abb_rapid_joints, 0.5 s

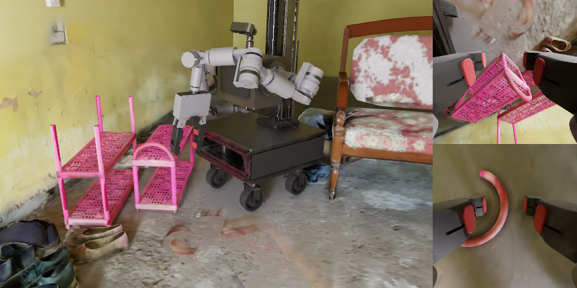R joints -99 90 -67 -87 10 74 -35, -462 -417 27, -42 -7 -91, -17 99 0, 106. L joints -30 95 22 -64 53 -73 22, 405 38 387, 10 -15 -98, 99 8 9, 106. Camera 1239 1547 1042, -52 -78 -34, -83 56 0
T_ROB_R: MoveAbsJ [-99.3,90.0,-66.7,-86.7,10.4,74.3,-34.7], vmax, fine, tool0;
T_ROB_R: g_MoveTo 106.0;
T_ROB_L: MoveAbsJ [-30.3,95.1,22.1,-64.4,52.9,-73.4,21.8], vmax, fine, tool0;
T_ROB_L: g_MoveTo 106.0;

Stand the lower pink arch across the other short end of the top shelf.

T_ROB_R: MoveAbsJ [-99.3,90.0,-66.6,-85.8,10.6,73.5,-34.8], vmax, fine, tool0;
T_ROB_R: g_MoveTo 105.9;
